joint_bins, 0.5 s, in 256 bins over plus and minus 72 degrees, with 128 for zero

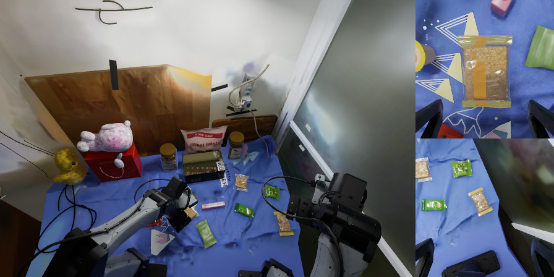R joints -28 54 83 -90 0 -10, 150 -307 305, 43 -21 -88, -32 -94 7, 98. L joints -27 71 38 -42 5 20, 204 110 65, 19 -20 -96, -73 -68 -1, 88. Camera -84 5 864, 67 1 -74, 6 -100 3

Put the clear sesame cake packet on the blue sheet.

128 128 128 128 128 128 255 126 137 120 144 127 125 229
